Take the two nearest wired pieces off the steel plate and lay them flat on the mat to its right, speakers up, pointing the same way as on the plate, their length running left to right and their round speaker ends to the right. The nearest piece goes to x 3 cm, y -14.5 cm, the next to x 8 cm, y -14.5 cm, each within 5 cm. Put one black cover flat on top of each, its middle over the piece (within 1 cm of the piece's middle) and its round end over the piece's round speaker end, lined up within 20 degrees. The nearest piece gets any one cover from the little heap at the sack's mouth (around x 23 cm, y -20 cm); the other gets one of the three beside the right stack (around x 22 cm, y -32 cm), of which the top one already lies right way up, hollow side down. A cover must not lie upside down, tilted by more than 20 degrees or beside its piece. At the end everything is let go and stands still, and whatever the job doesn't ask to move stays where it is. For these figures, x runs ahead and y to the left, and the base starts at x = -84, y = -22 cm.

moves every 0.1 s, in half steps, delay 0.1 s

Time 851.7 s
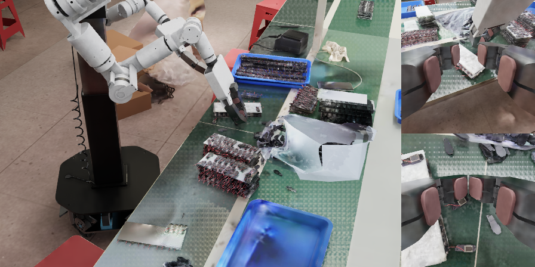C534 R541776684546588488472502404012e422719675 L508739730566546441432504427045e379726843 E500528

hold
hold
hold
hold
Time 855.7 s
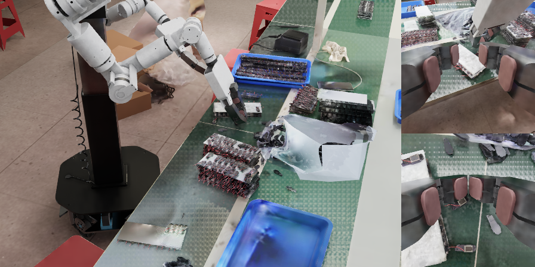C534 R541776684546588488472502404012e422719675 L508739730566546441432504427047e379726843 E500528

hold
hold
hold
hold
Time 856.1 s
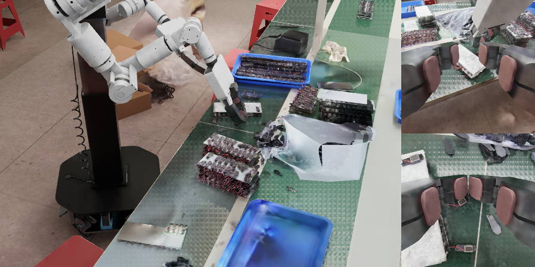C534 R541776684546588488472502404012e422719675 L508739730566546441432504427048e379726843 E500528

hold
hold
hold
hold
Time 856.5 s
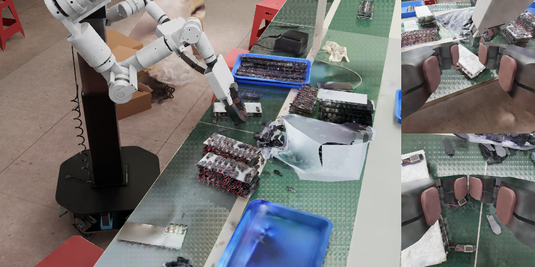C534 R541776684546588488472502404012e422719675 L508739730566546441432504427047e379726843 E500528

hold
hold
hold
hold
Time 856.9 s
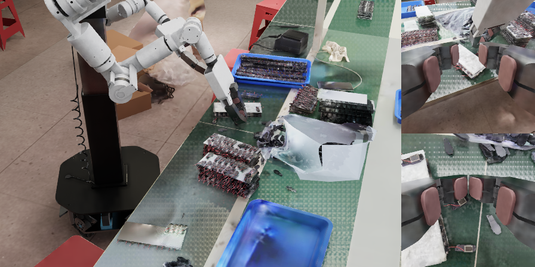C534 R541776684546588488472502404012e422719675 L508739730566546441432504427047e379726843 E500528

hold
hold
hold
hold
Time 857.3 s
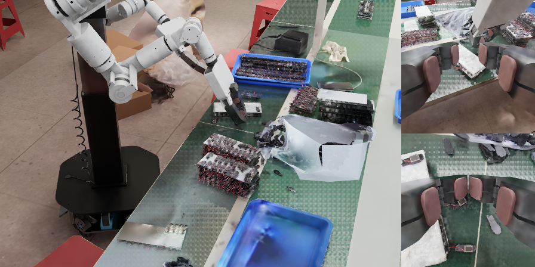C534 R541776684546588488472502404012e422719675 L508739730566546441432504427046e379726843 E500528

hold
hold
hold
hold
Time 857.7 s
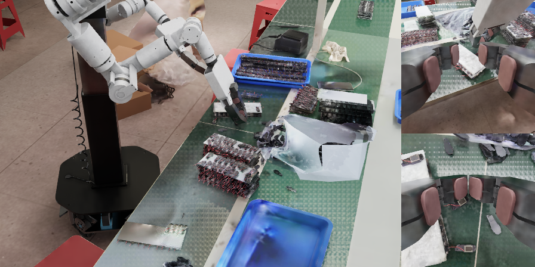C534 R541776684546588488472502404012e422719675 L508739730566546441432504427046e379726843 E500528

hold
hold
hold
hold
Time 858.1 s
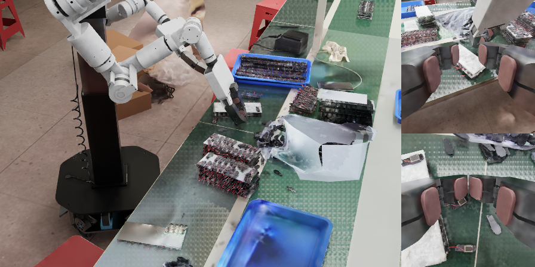C534 R541776684546588488472502404012e422719675 L508739730566546441432504427046e379726843 E500528

hold
hold
hold
hold
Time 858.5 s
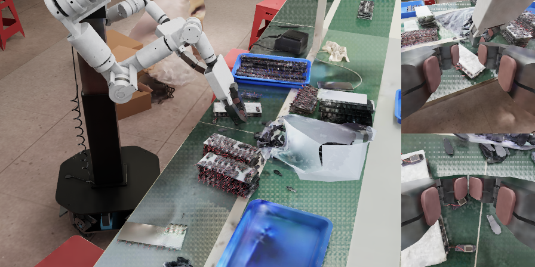C534 R541776684546588488472502404012e422719675 L508739730566546441432504427046e379726843 E500528

hold
hold
hold
hold
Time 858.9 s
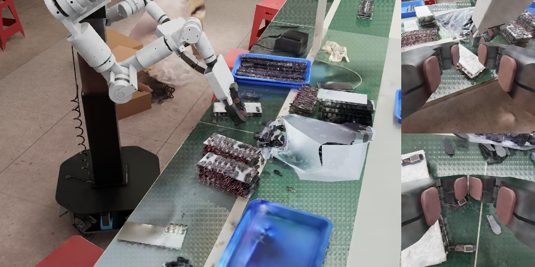C534 R541776684546588488472502404012e422719675 L508739730566546441432504427045e379726843 E500528

hold
hold
hold
hold
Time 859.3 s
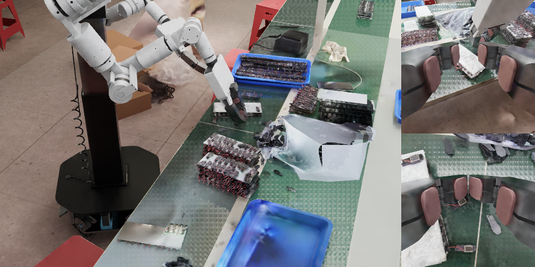C534 R541776684546588488472502404012e422719675 L508739730566546441432504427045e379726843 E500528

hold
hold
hold
hold
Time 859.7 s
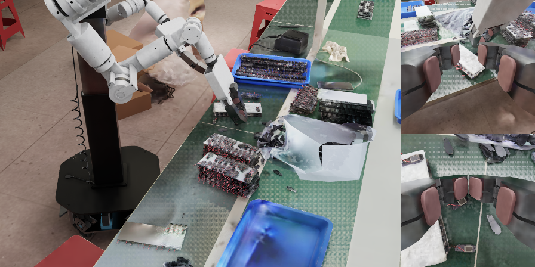C534 R541776684546588488472502404012e422719675 L508739730566546441432504427045e379726843 E500528

hold
hold
hold
hold
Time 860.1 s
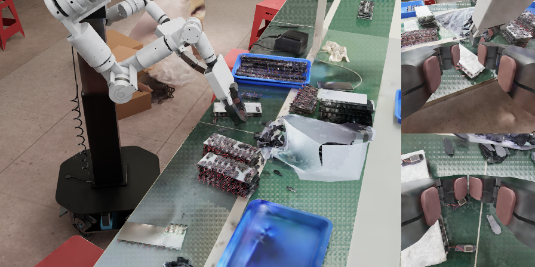C534 R541776684546588488472502404012e422719675 L508739730566546441432504427045e379726843 E500528

hold
hold
hold
hold
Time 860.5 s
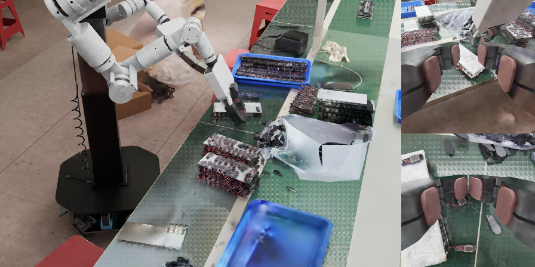C534 R541776684546588488472502404012e422719675 L508739730566546441432504427045e379726843 E500528

hold
hold
hold
hold
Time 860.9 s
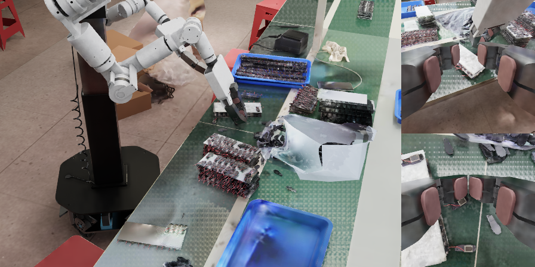C534 R541776684546588488472502404012e422719675 L508739730566546441432504427046e379726843 E500528

hold
hold
hold
hold
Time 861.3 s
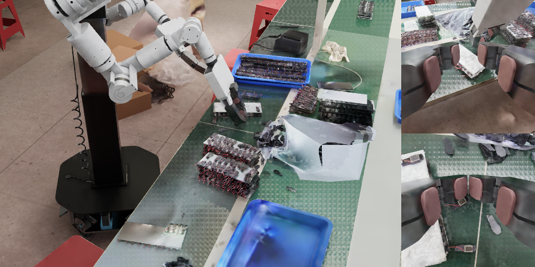C534 R541776684546588488472502404012e422719675 L508739730566546441432504427046e379726843 E500528

hold
hold
hold
hold
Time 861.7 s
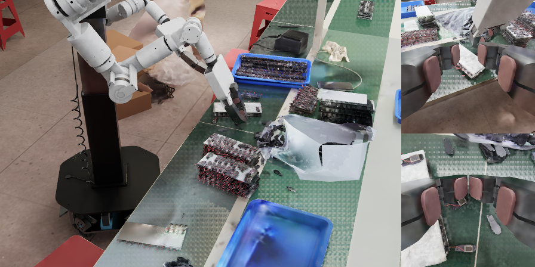C534 R541776684546588488472502404012e422719675 L508739730566546441432504427046e379726843 E500528

hold
hold
hold
hold
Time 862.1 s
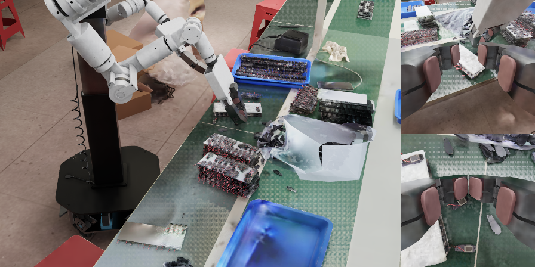C534 R541776684546588488472502404012e422719675 L508739730566546441432504427046e379726843 E500528

hold
hold
hold
hold
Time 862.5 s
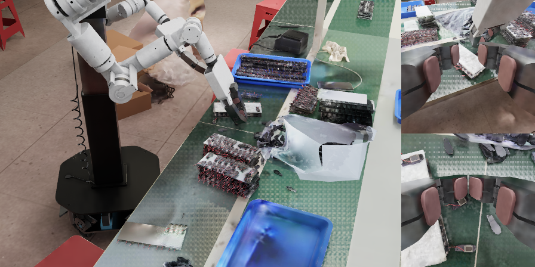C534 R541776684546588488472502404012e422719675 L508739730566546441432504427047e379726843 E500528

hold
hold
hold
hold
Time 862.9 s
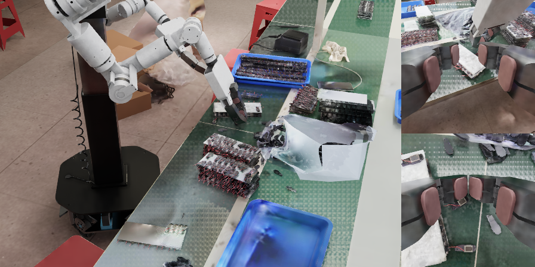C534 R541776684546588488472502404012e422719675 L508739730566546441432504427047e379726843 E500528

hold
hold
hold
hold
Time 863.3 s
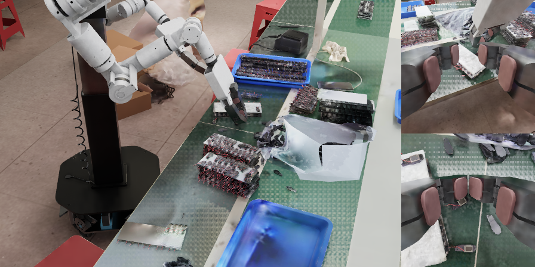C534 R541776684546588488472502404012e422719675 L508739730566546441432504427048e379726843 E500528

hold
hold
hold
hold
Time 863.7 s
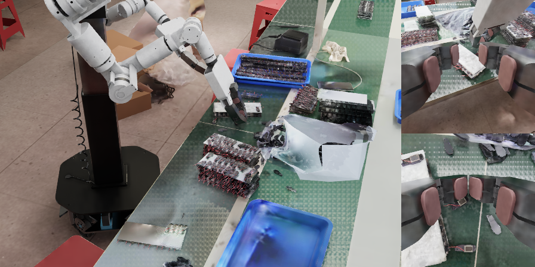C534 R541776684546588488472502404012e422719675 L508739730566546441432504427048e379726843 E500528

hold
hold
hold
hold
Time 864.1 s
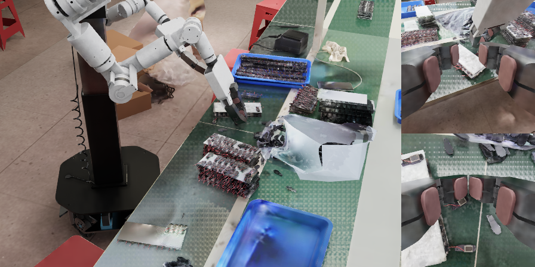C534 R541776684546588488472502404012e422719675 L508739730566546441432504427048e379726843 E500528

hold
hold
hold
hold
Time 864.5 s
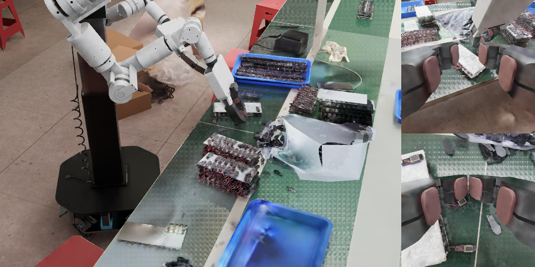C534 R541776684546588488472502404012e422719675 L508739730566546441432504427048e379726843 E500528

hold
hold
hold
hold
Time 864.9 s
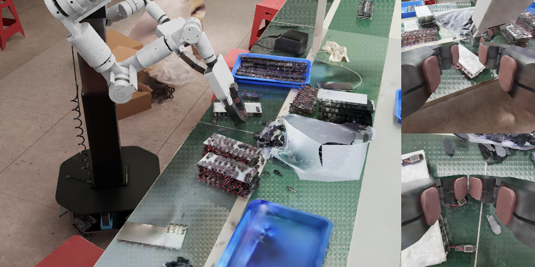C534 R541776684546588488472502404012e422719675 L508739730566546441432504427047e379726843 E500528

hold
hold
hold
hold
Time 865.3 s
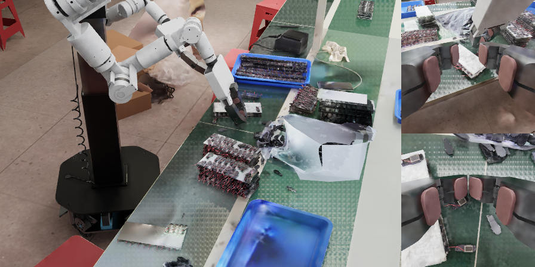C534 R541776684546588488472502404012e422719675 L508739730566546441432504427047e379726843 E500528

hold
hold
hold
hold
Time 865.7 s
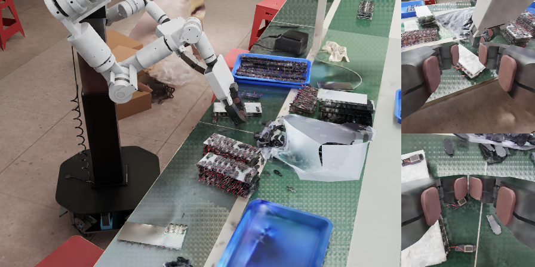C534 R541776684546588488472502404012e422719675 L508739730566546441432504427047e379726843 E500528

hold
hold
hold
hold
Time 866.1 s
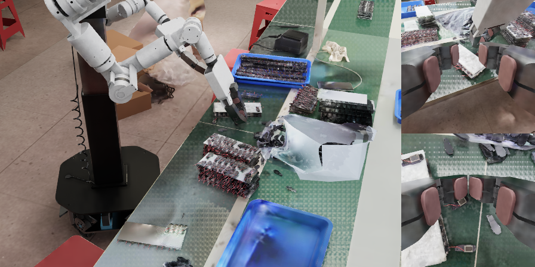C534 R541776684546588488472502404012e422719675 L508739730566546441432504427047e379726843 E500528

hold
hold
hold
hold
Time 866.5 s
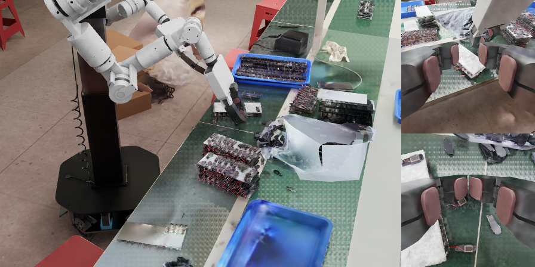C534 R541776684546588488472502404012e422719675 L508739730566546441432504427046e379726843 E500528

hold
hold
hold
hold
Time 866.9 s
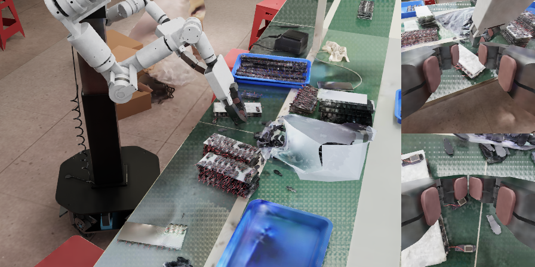C534 R541776684546588488472502404012e422719675 L508739730566546441432504427046e379726843 E500528

hold
hold
hold
hold
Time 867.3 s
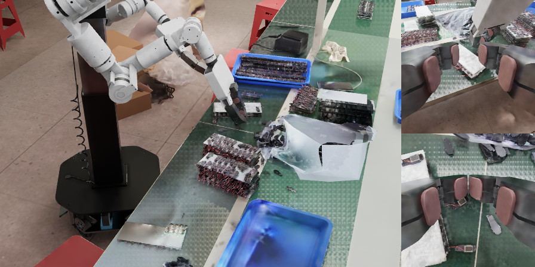C534 R541776684546588488472502404012e422719675 L508739730566546441432504427046e379726843 E500528

R501506496
R501512492
R501514492
R499514496
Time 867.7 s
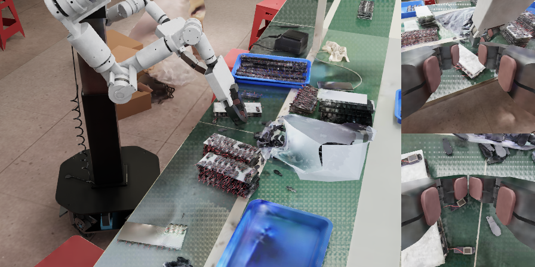C534 R542777683546588488472502404012e422719674 L508739730566546441432504427046e379726843 E500528

R498514498
R498508500e502502486
R494502501e502502486
R492500501
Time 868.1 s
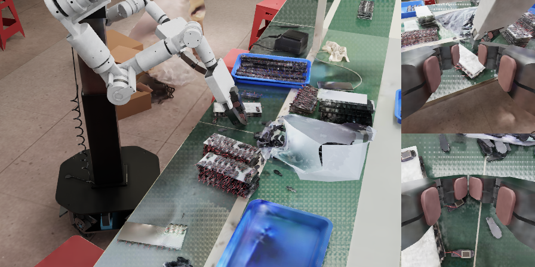C534 R541780682546588488472502404012e421720673 L508739730566546441432504427045e379726843 E500528

R492502503
R494502501
R494500501
R494500501
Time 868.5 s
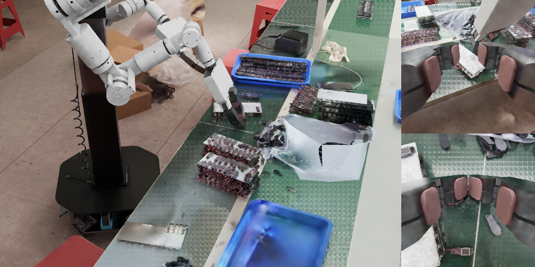C534 R540780682546588488472502404012e420720672 L508739730566546441432504427045e379726843 E500528

R492500503
R492500501
R494500501
R496500501
